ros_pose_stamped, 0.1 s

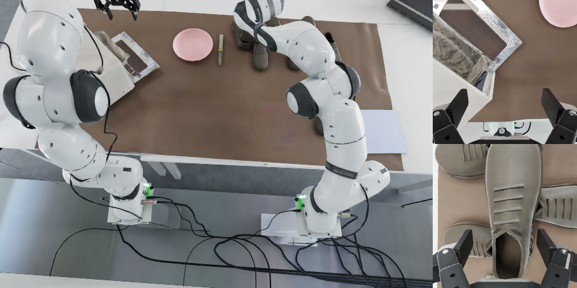R 750 -107 119, 22 -12 -97, -97 -13 -20, 76. L 555 409 332, -8 -3 -100, 0 -100 3, 88. Camera -180 20 1085, 33 2 -94, 6 -100 0
right_pose: {position: {x: 0.7503, y: -0.1069, z: 0.1191}, orientation: {x: -0.741, y: 0.660, z: -0.120, w: 0.028}}
right_gripper: {position: 0.0759}
left_pose: {position: {x: 0.5552, y: 0.4094, z: 0.3317}, orientation: {x: 0.999, y: -0.003, z: -0.038, w: 0.017}}
left_gripper: {position: 0.0884}

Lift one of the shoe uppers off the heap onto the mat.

right_pose: {position: {x: 0.7474, y: -0.1080, z: 0.1062}, orientation: {x: -0.741, y: 0.660, z: -0.121, w: 0.033}}
right_gripper: {position: 0.0765}
